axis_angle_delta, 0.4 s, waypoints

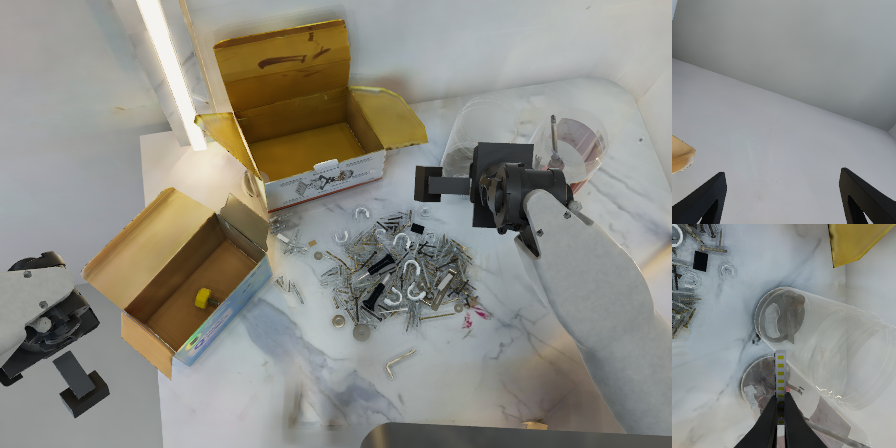R 533 -84 180, 50 1 -87, 87 1 50, 5. L 286 460 195, -2 42 -91, -68 66 32, 69. Camera 155 96 966, 36 2 -93, 6 -100 0

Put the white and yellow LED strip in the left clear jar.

right position: 6.2 -1.0 2.1; rotation: -0.21 -0.98 -0.04 0.8; gripper: 0.0
left position: 0.0 0.0 0.0; gripper: 7.0
